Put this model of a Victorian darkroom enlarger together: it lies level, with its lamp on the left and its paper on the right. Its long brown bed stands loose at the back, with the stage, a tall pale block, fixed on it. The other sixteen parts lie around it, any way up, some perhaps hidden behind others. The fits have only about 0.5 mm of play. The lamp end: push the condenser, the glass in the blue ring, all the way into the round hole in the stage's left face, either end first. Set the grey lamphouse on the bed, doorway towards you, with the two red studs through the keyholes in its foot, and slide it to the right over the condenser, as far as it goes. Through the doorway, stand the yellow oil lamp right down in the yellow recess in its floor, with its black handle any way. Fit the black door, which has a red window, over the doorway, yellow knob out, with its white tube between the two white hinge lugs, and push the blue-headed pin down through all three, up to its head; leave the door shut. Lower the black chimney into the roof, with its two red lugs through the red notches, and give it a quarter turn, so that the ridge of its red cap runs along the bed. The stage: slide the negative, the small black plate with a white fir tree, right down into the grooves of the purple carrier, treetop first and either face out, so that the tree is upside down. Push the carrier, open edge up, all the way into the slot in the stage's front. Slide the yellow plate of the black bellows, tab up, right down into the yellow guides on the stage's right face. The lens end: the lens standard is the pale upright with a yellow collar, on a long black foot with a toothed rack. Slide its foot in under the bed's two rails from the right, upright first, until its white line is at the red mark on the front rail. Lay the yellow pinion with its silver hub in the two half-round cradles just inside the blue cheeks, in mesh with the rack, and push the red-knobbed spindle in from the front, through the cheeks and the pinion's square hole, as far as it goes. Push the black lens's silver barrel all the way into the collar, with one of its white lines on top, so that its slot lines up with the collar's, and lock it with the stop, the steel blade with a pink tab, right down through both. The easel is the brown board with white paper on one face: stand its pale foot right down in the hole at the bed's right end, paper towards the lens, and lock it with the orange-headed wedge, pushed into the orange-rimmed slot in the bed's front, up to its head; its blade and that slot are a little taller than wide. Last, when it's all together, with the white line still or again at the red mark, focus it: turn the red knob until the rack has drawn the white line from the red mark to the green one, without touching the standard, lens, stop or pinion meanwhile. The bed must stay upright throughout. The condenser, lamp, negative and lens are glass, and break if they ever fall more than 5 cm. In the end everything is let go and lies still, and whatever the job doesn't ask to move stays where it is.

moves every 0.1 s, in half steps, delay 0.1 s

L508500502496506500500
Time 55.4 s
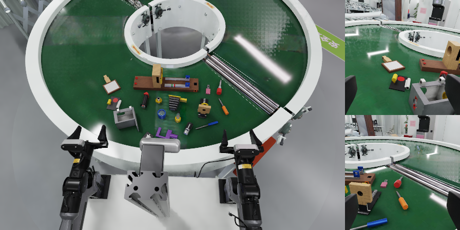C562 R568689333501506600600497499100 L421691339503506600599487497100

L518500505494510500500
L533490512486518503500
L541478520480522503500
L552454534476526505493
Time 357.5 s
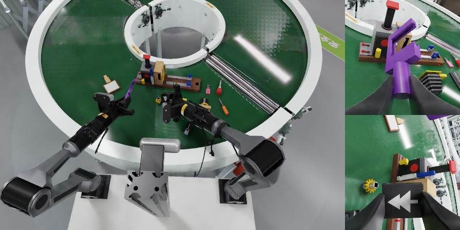C562 R495690373440543567500416554041 L457686369545533583588466465018

R483480489518480507490 L543534480485516477490
R483478487520480507490 L547536474481518475490
R485476485522478507490 L552540465475520473490
R485476483524476507490 L554540461471522473490
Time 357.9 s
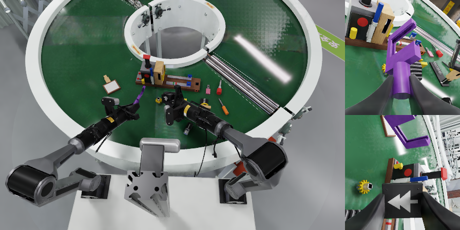C562 R496688371435538566495412546041 L465694365558534574578452460018

R483476483522476507490 L552532457471522473490
R481478481522476507490 L552526455471522473490
R481478481520476509490 L550520456469522473490
R483480481520476509490 L548514458469522475490
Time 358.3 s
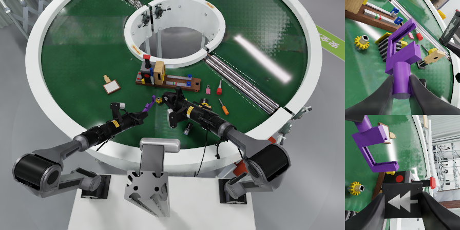C562 R496685369429531564490407535041 L474700358573536559564434460018

R483482483518478509490 L546506462467520476490
R481484485514480509490 L543498468469520479490
R481488489510484510490 L529490485479512485490
R484492493506486510490 L526478499487508489490
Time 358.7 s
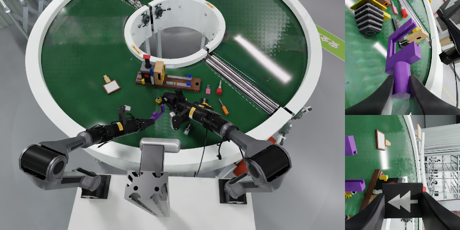C562 R496683368424526560487404525041 L482703351584536541551420467018

R486496497504488510490 L522472509490504490490
R486498499502490510490 L521470513492504490490
R486502499500490510490 L517474513494502492490
R486504499500492510490 L511478518496498494490
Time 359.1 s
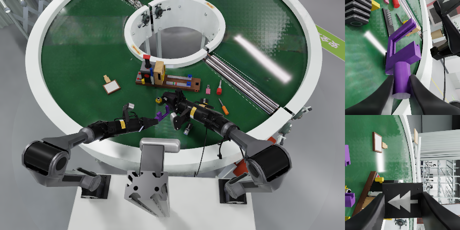C562 R496682367422524558486403521041 L486701350588535533545416470018

R486504501500492510490 L507478524500496496490
R486506503498492510490 L505478528502494496490
R486506503498492510490 L505476528502494496490
R486506503498492510490 L503478526502492496490
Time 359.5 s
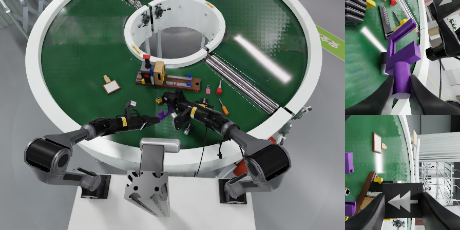C562 R496682368422523558486403520041 L488700351589535530544415471018

R486502501499492512490 L499480522502492496490
R486500501499494512490 L497482518504492498490
R484500499498494510490 L497482518504492498490
R486502499496494510490 L497482518504492498490
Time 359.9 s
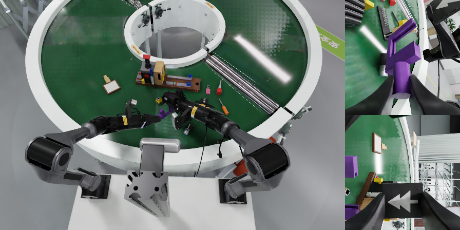C562 R496682368421523557486403519041 L489699352589535529543414471018

R488500499496496510490 L497482518504490496490
R492494498498498508490 L495486516504492498490
R496494500 L495490514504492498490
R496496500 L496492508
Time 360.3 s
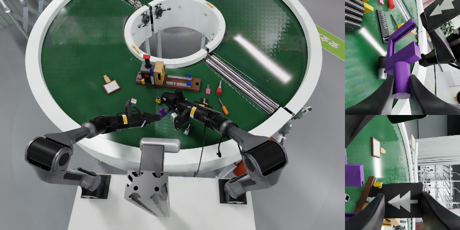C562 R495683368419520555489403520041 L488698353589534531543414472018

L498494506
hold
hold
hold
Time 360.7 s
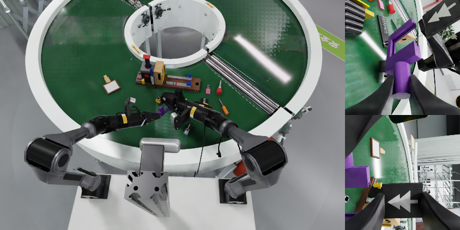C562 R494683368419520555490403520041 L488697354588533533543414472018

hold
hold
R500504500
R502510498
R502516498
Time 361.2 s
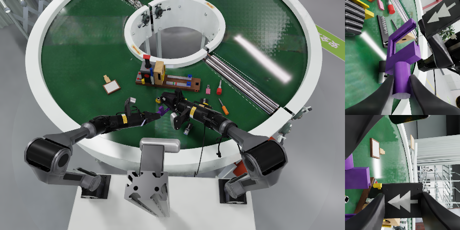C562 R494683368419520555490403520041 L488697354588533533543414471018

R502518496498500500490
R502516496
R502512496
R502508494
